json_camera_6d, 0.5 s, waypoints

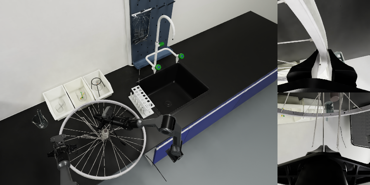R -274 150 1156, -95 -18 24, -30 65 -70, 4. L -476 349 1126, -40 12 91, -88 23 -42, 14. Camera 1235, 0 -62 -79
{"right": {"position": [-0.274, 0.150, 1.156], "rotation": [0.028, 0.740, 0.672, -0.304, 0.647, -0.699], "gripper": 0.004}, "left": {"position": [-0.476, 0.349, 1.126], "rotation": [0.258, 0.966, -0.015, -0.880, 0.229, -0.416], "gripper": 0.014}}

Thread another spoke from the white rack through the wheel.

{"right": {"position": [-0.277, 0.166, 1.172], "rotation": [0.099, 0.749, 0.655, -0.308, 0.649, -0.696], "gripper": 0.000}, "left": {"position": [-0.476, 0.349, 1.126], "rotation": [0.258, 0.966, -0.015, -0.880, 0.229, -0.415], "gripper": 0.009}}
